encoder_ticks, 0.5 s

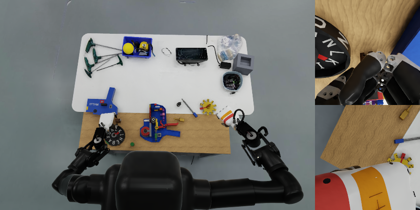R joints 36 -79 20 99 -111 -3 12, 346 -368 187, -11 18 -98, 86 51 0, 25, tips -40 128 184, -44 175 202, -46 125 145, -65 132 133, -87 137 128. L joints 1 21 -54 -89 127 -3 30, 356 237 34, 17 -47 -87, 98 18 9, 36, tips 36 102 196, 38 173 208, 41 119 149, 61 124 139, 84 127 136. Camera 79 -25 1306, 29 1 -96, 4 -100 0
2461,1150,2275,3169,785,2010,2182,25,-40,128,184,-44,175,202,-46,125,145,-65,132,133,-87,137,128,2061,2292,1433,1033,3494,2009,2387,36,36,102,196,38,173,208,41,119,149,61,124,139,84,127,136

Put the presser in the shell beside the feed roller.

2461,1150,2275,3169,785,2010,2182,31,-40,128,184,-44,174,202,-46,125,145,-65,132,133,-87,137,128,2059,2274,1428,1058,3511,2016,2371,42,36,103,196,38,173,208,41,119,149,61,124,139,84,127,136
